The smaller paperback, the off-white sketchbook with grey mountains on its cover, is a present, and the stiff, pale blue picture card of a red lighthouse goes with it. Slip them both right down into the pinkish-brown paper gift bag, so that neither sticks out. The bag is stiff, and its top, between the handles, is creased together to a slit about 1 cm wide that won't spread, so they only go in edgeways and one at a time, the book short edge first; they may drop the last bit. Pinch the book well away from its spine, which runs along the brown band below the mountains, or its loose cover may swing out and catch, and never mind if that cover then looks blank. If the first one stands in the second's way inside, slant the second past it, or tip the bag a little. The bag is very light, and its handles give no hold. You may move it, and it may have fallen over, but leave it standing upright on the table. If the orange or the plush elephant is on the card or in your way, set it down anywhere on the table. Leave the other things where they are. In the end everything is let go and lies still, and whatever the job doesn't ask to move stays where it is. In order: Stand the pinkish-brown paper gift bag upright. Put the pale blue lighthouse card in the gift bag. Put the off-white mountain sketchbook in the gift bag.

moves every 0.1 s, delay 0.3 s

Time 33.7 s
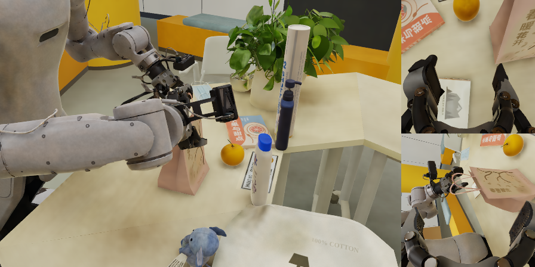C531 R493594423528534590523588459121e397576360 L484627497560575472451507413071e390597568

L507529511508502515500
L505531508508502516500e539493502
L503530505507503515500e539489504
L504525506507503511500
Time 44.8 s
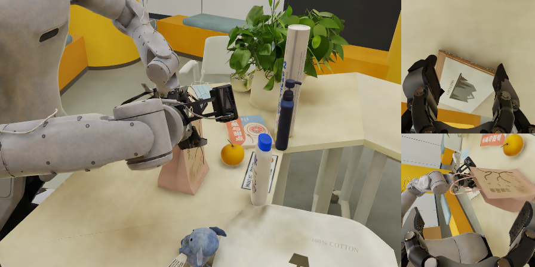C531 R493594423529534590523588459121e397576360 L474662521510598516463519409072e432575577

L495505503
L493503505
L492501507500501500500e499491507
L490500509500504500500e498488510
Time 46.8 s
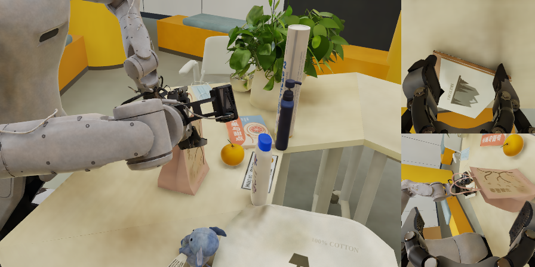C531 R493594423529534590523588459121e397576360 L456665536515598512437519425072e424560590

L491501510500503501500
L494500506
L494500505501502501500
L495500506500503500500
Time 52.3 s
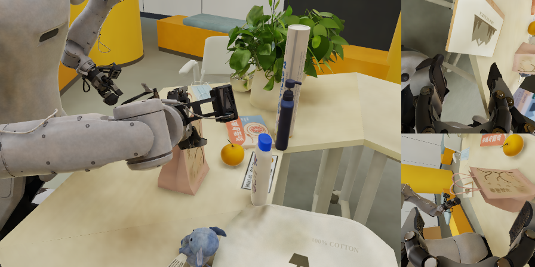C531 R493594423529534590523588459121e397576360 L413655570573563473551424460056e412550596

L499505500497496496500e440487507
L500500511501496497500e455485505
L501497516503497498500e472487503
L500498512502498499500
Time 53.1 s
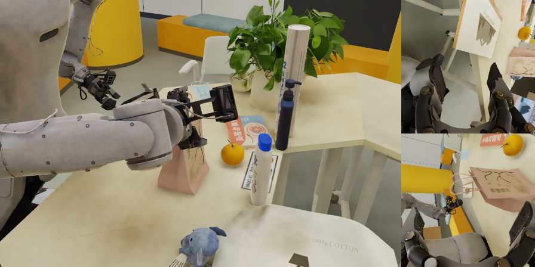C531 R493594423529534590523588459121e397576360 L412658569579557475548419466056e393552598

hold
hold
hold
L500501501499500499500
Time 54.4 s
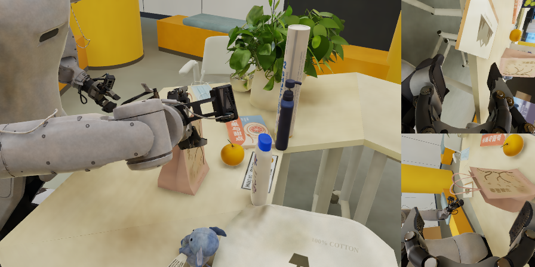C531 R493594423529534590523588459121e397576360 L412660569582549472543413475056e360551588

L501502510497497495500e474522465
L501502512497496495500
L500502512497497496500
L499502511497497496500
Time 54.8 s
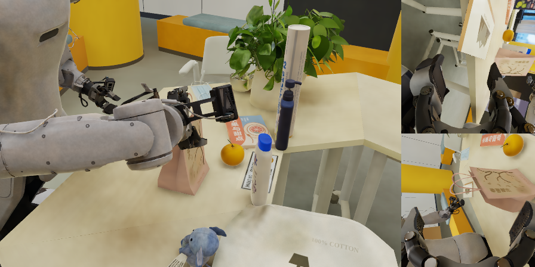C531 R493594423529534590523588459121e397576360 L412662569586543471539410481056e347558576

L498502511497497496500e494523474
L498500509499497497500e496514483
L498498509
L496498507
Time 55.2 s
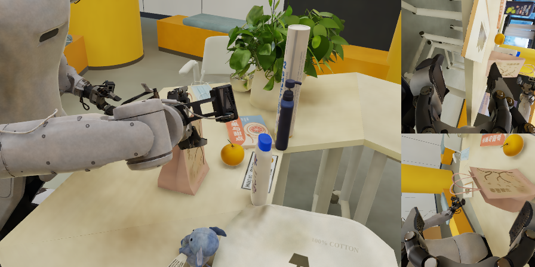C531 R493594423529534590523588459121e397576360 L413663571589535471534406489056e343567566

L495498506
L496498505
L496499504
L497499502
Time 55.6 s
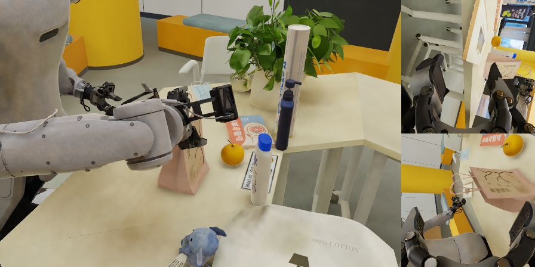C531 R493594423529534590523588459121e397576360 L413664572590533473532406491056e343571562

L498499501
hold
hold
hold
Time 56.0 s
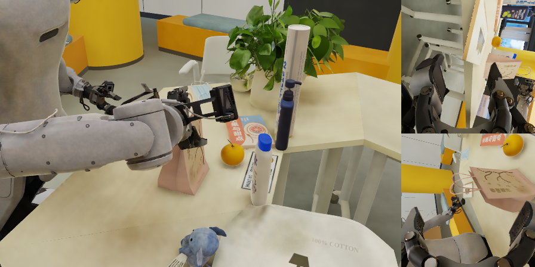C531 R493594423529534590523588459121e397576360 L412663573590534473532406490056e342571562

L507502498499500498495
L514504496499500496495
L519504495499500495500
L519504495498500495500
L517504496498499496500e506520484
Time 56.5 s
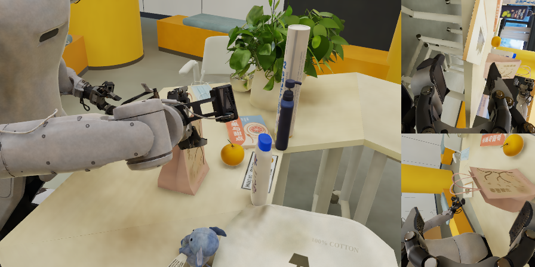C531 R493594423529534590523588459121e397576360 L414664573591532473531405490053e343572562

L515503497499499496500e504519482
L512502499500499496500
L507502500
L506501499
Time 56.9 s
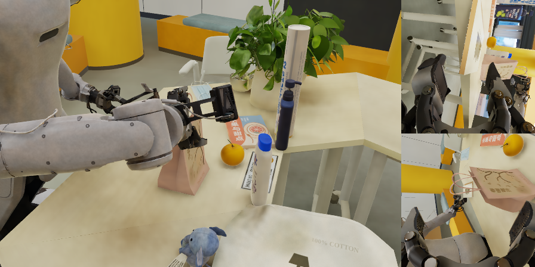C531 R493594423529534590523588459121e397576360 L420665570592526472525403492051e345579558

L506501498499500499500e503512485
L508501498499499498500e505515481
L510501500500498497500
L508502499499499498500
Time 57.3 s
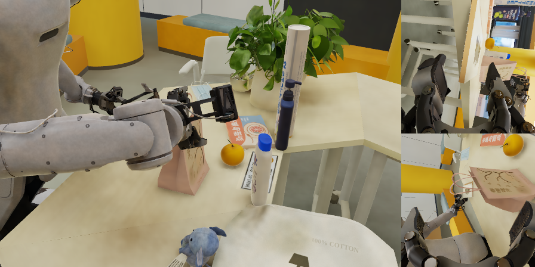C531 R493594423529534590523588459121e397576360 L423666570593524472523403493051e347582555

L505502499499500499460
L502501500500500499460e503505494
L501500500500500499463e502504494
L501500501500499500482
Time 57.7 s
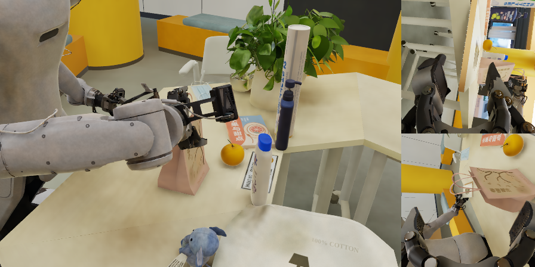C531 R493594423529534590523588459121e397576360 L426667569594521473520402494044e348586550

L500501500500500501489
L500501500500500501490
L499502500500500500490
hold
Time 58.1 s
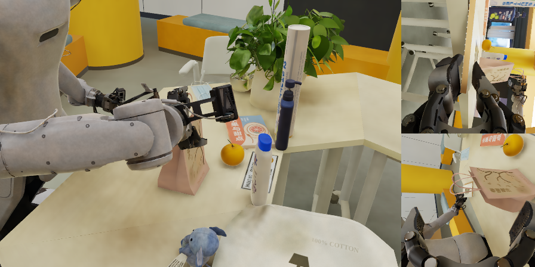C531 R493594423529534590523588459121e397576360 L426666569594520473519402494012e349588549

hold
hold
hold
L499484500
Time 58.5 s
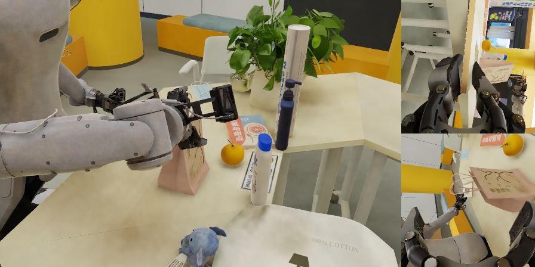C531 R493594423529534590523588459121e397576360 L426666569594520473519402494011e349588549

L499468500
L501460499502501499491
L503460498503502499492e480483481
L509462494506504497493e486490479
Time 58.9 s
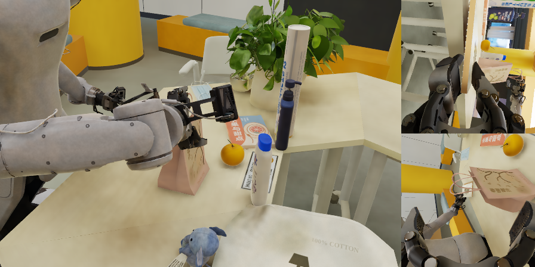C531 R493594423529534590523588459121e397576360 L427663569594520473520402495010e346585548

L515464492509505495493
L521469487511508494493
L524471483514510492493
L527472481515510492493
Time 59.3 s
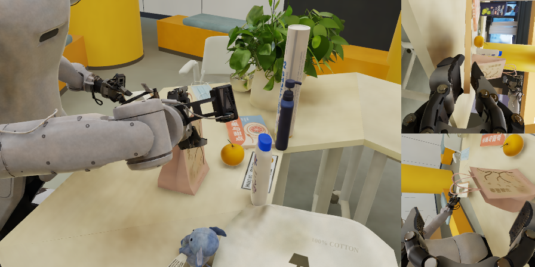C531 R493594423529534590523588459121e397576360 L428648567593521470518402488008e339579543

L528472481515510492493
L529471481515511491493
L528472481515511491493
L528472481515511492493
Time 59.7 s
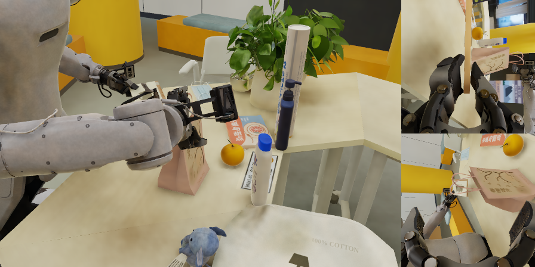C531 R493594423529534590523588459121e397576360 L437639559590521461508406467008e338578541

L529471481514511491493
L528470480514511491493
L527470479514511491493
L526469479513511490493
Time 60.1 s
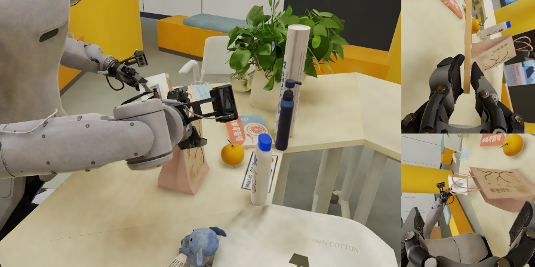C531 R493594423529534590523588459121e397576360 L448629551584522451492415448008e339580540

L525469479512512489493
L524469477512512488493
L523468476511512488493
L521467475510513488493
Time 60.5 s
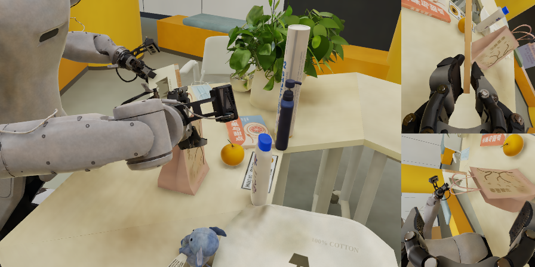C531 R493594423529534590523588459121e397576360 L458619543578523442473428436008e343584542

L520467474510513488493
L519466473509513487493
L517466472508514487493
L516466472508515487493
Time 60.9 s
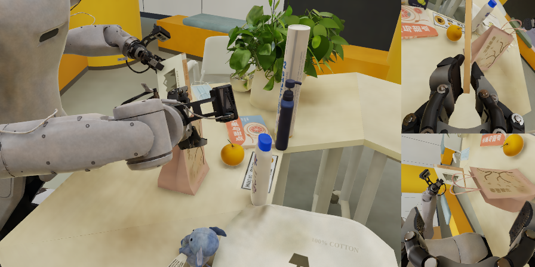C531 R493594423529534590523588459121e397576360 L466609535572521434455442432008e348588547

L515465471507515486493
L514466471507514486493
L513468471507514486493e534503526
L511471471508514486493e536501527
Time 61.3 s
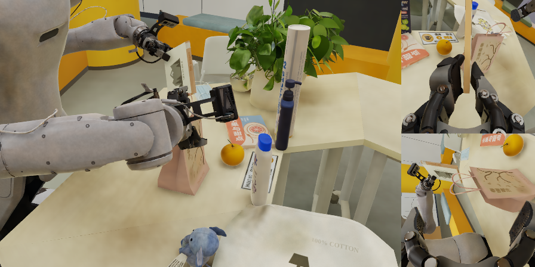C531 R493594423529534590523588459121e397576360 L473595523560518422432462438008e360592556

L509474471509514487493
L507477471509514488493
L506480471510513488493
L504484472511512489493
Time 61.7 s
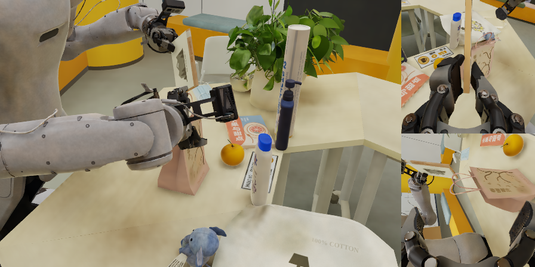C531 R493594423529534590523588459121e397576360 L479584512548517414416482450008e373594566

L503486472512512489493
L501489472513512489493
L499492471513512489493e536484518
L497495471513511489493e535480519
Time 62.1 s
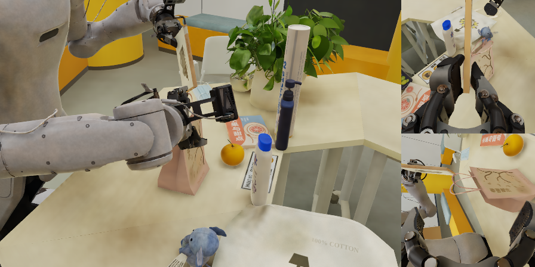C531 R493594423529534590523588459121e397576360 L481578501535525410407502464008e389593572

L496497472514511490493
L496498472515511490493
L496498473515510489493
L496498472514510489493
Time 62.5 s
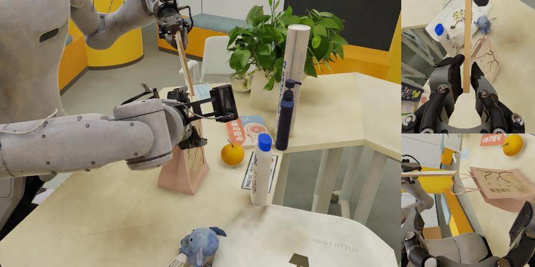C531 R493594423529534590523588459121e397576360 L481576490526538411404520481008e404587579

L496498472515510490493e544468506
L496498475514510491493e542467503
L497498480512509491493
L499498484509506493493
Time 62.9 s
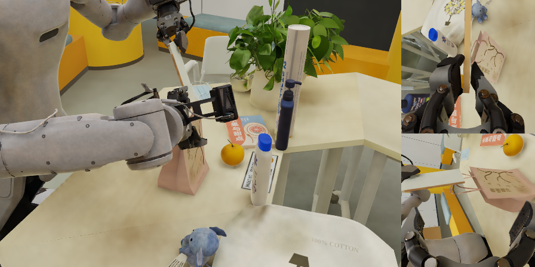C531 R493594423529534590523588459121e397576360 L480577479520553418406535500008e419580581

L500496490504504496493
L499496491503503497493
L499498491505503496493e514490495
L498498490504504496493e514489495
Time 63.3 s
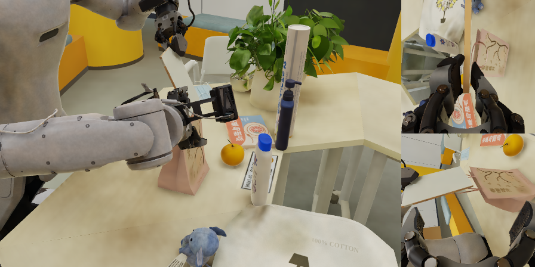C531 R493594423529534590523588459121e397576360 L479577471518563425411543515008e433571579

L499498493504503496493
L500498493504503497493
L499497492504503497493
L499497492503503497493
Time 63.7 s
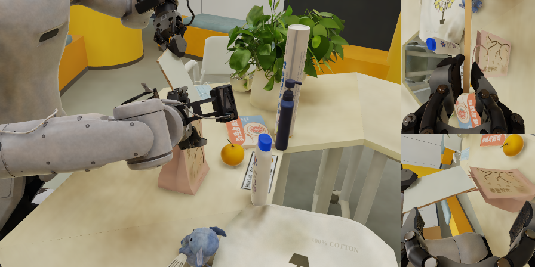C531 R493594423529534590523588459121e397576360 L479577468518566427413545521008e437569577

L499497495501502498493
L499498498e502494502
Le501493503
hold
